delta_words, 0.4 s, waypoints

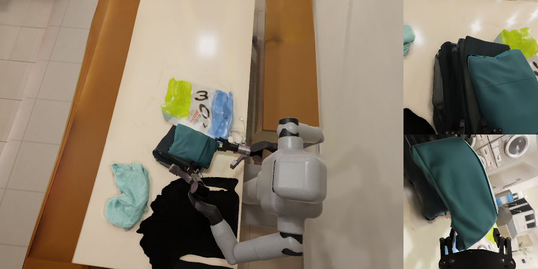R 97 1368 352, -95 13 28, 1 -89 45, 71. L -76 1338 206, -29 76 58, 55 -37 75, 32. Camera 1460, 0 96 29, 100 0 0

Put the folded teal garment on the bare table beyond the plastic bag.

R right 26 up 64 near 29 tipaway 23 ccw 3 tipright 5 L right 2 down 3 near 1 tipaway 0 close 1
